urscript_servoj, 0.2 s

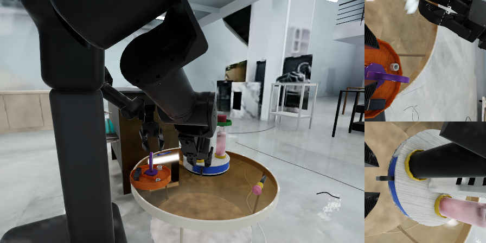R joints -7 -53 52 -103 -35 20 2, 348 -160 86, 46 49 -74, 73 -68 0, 33. L joints -6 36 -48 -80 0 -17 -49, 229 10 101, -13 -86 -49, -99 16 -3, 41. Camera -2 -698 377, 44 87 -21, 89 -45 1
servoj([-0.1168, -0.9242, 0.9130, -1.7900, -0.6064, 0.3485, 0.0375]) # right
rq_move(166) # right
servoj([-0.1066, 0.6247, -0.8418, -1.4049, 0.0069, -0.3036, -0.8634]) # left
rq_move(144) # left

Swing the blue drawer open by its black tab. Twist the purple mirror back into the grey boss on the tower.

servoj([-0.1153, -0.9230, 0.9148, -1.7842, -0.6056, 0.3478, 0.0390]) # right
servoj([-0.1455, 0.6211, -0.8667, -1.4118, -0.0070, -0.2892, -0.9236]) # left
rq_move(147) # left
